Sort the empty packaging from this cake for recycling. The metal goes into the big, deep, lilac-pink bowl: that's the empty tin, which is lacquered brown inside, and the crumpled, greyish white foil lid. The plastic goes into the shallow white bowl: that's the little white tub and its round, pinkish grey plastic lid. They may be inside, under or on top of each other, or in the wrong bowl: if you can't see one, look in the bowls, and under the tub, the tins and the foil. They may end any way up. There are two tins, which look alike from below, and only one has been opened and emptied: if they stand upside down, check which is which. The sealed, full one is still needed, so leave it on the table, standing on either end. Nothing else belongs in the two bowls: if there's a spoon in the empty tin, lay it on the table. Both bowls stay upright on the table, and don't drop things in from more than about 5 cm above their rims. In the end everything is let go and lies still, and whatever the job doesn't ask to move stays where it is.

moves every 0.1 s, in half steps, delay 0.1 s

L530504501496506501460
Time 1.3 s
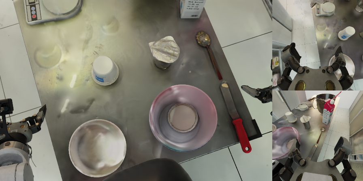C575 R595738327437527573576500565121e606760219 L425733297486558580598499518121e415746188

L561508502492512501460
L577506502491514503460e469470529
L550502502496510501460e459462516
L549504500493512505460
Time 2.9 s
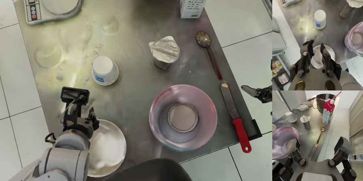C575 R595738327437527573576500565121e606760219 L472740297506575566599504488021e405723218

L558506503491512503500
L575508500491514503500
L548504502495508503500
L548506502493510503500
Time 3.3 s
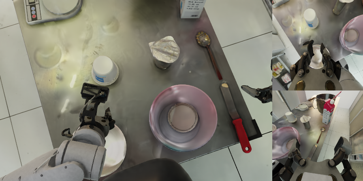C575 R595738327437527573576500565121e606760219 L484741297509578562598504480021e409717228

L561508502489512502500e527466549
L573508501489514502500e536464554
L546502503496508501500
L548504502496508501500
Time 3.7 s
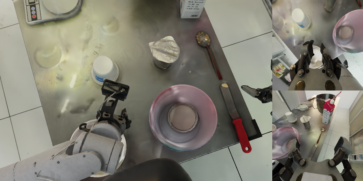C575 R595738327437527573576500565121e606760219 L496742297513582556596504472021e415711237

L562508502491512503500e538472541
L575510500489516502500e547466546
L546504505495508503500
L546508503493508503500
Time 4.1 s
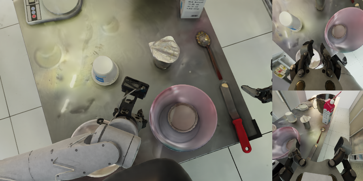C575 R595738327437527573576500565121e606760219 L509744297517585550593503463021e424707245

L561514502491512503500
L573516500489516502500e552476533
L547512499492510501500e531466523
L536522506495504505500
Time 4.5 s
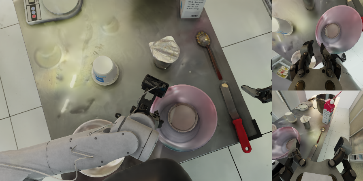C575 R595738327437527573576500565121e606760219 L521747297520588542590501455021e433705250

L544538505491504509500
L558548503489508508500
L536532502493504505500
L524542502493498507500e536482514
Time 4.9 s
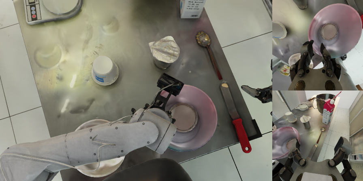C575 R595738327437527573576500565121e606760219 L529753298517591537588503452021e441704254

L524558504490494513500e548480516
L521564507492494515500
L515544504494496509500
L510538502495498507500
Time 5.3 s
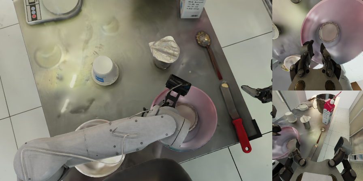C575 R595738327437527573576500565121e606760219 L533764299509594532589506455021e451703256

L510538504495498507500
L508538501495498507500e530494503
L506530501495498505500e524490504
L503522505
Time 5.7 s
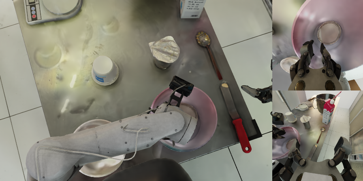C575 R595738327437527573576500565121e606760219 L535772299504596528589509456021e457703256

L503518505499498504500
L502516500
L502514498497500504500
L502514500
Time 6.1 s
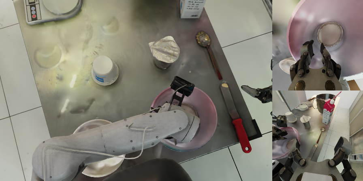C575 R595738327437527573576500565121e606760219 L536774300502596528590510457021e459703256

L504514501498498502500
L502514500e514490502
L502508500e510488502
L497500504
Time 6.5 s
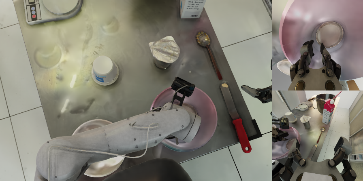C575 R595738327437527573576500565121e606760219 L537777299502597526590510457021e461703257

hold
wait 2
L501516504
L501528508
L501530504
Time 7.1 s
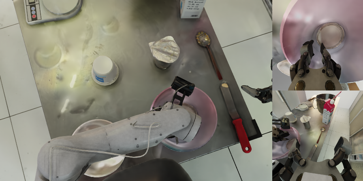C575 R595738327437527573576500565121e606760219 L537780301501596527590511458021e462704256

L501524504
L504522503
L502518502
L502516502
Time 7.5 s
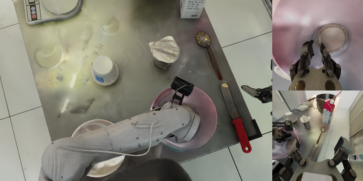C575 R595738327437527573576500565121e606760219 L537784301501596527590511458021e463706256

L502514502
L502514502
L502512502
L500510500
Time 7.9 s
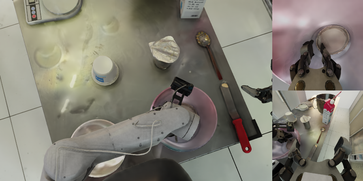C575 R595738327437527573576500565121e606760219 L537786302501596527590511458021e464707256

L500506500
hold
hold
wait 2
L500506498500500502480
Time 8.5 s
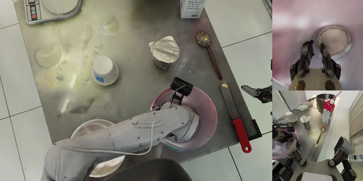C575 R595738327437527573576500565121e606760219 L537787302501596527590511458021e464708255

L500510498500500502480
L500508498500500500490
L498506498
L498504498
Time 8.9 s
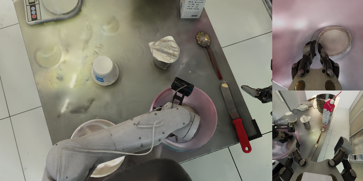C575 R595738327437527573576500565121e606760219 L537787302501596527590511458004e465708255

L496504497
L496504497
L496504497
L496504497
L496504497
L496504497
L496504497
L496504497
L496504497
L496504497
L496504497
L496504497
L496494497
L496484497
L495456493500502500497
L493434493502504498497
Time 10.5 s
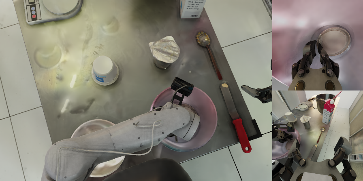C575 R595738327437527573576500565121e606760219 L537784301501596527590511457003e463706256

L493426493505506497498
L491426492504506499498
L495454495
L498482500
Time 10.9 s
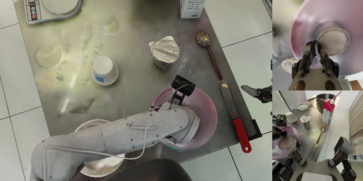C575 R595738327437527573576500565121e606760219 L536772300503596529588512454003e459700257

hold
hold
L496468497
L494438497
Re528484478 L498436502502502498498
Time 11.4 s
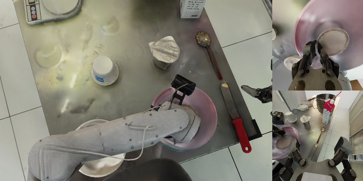C575 R595738327437527573576500565121e606759219 L535767300502596529588512454003e458697257

Re533480473 L488438498
R500508498 L479434493500504500498
L481440495e476440496
R472506512491504494500 L465454490e461444492
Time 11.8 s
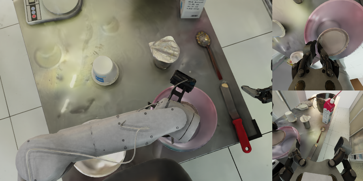C575 R596738327437528573576500565121e609757216 L533755298504596528587511452003e453689257

R446516522482508489500e526486502 L443462487502504500498
R436512520484506487500e533482507 L441468487
R438516519482504487500 L442482483500504500498
R436518522480506487500 L436494480e437472478
